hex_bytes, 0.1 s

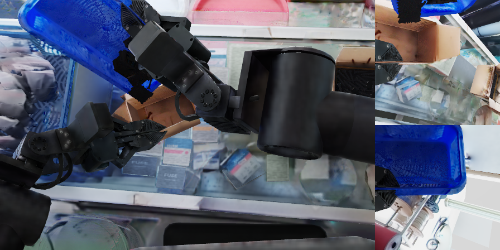R -170 612 321, -59 30 75, 72 -22 66, 2. L -161 796 159, 66 70 27, 38 0 -93, 2. Camera 860, -13 97 21, 99 13 0

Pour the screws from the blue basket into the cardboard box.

7DC8257EA7E383488EFFF800800800800800800FFF
